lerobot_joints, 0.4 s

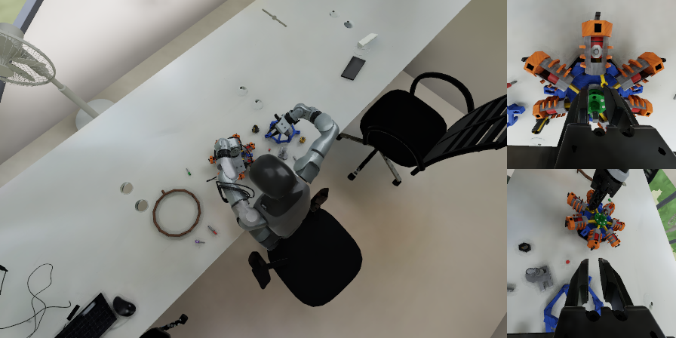R joints -55 -91 74 21 48 -52 55, 257 -212 148, 24 74 -63, 93 2 38, 13. L joints -107 5 -111 69 5 -76 -54, 284 -8 80, -5 7 -100, 39 92 4, 20. Camera -76 196 1235, 23 -20 -95, -68 -74 -1
{"right_j1.pos": -55.1, "right_j2.pos": -90.6, "right_j3.pos": 74.4, "right_j4.pos": 21.3, "right_j5.pos": 47.8, "right_j6.pos": -51.8, "right_j7.pos": 54.5, "right_grip.pos": 16, "left_j1.pos": -106.9, "left_j2.pos": 4.9, "left_j3.pos": -111.0, "left_j4.pos": 69.4, "left_j5.pos": 5.2, "left_j6.pos": -76.1, "left_j7.pos": -54.4, "left_grip.pos": 25}

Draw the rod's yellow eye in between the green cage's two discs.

{"right_j1.pos": -55.1, "right_j2.pos": -90.6, "right_j3.pos": 74.4, "right_j4.pos": 21.3, "right_j5.pos": 47.8, "right_j6.pos": -51.8, "right_j7.pos": 54.5, "right_grip.pos": 17, "left_j1.pos": -105.5, "left_j2.pos": 1.6, "left_j3.pos": -113.1, "left_j4.pos": 78.7, "left_j5.pos": 12.2, "left_j6.pos": -81.3, "left_j7.pos": -46.5, "left_grip.pos": 25}
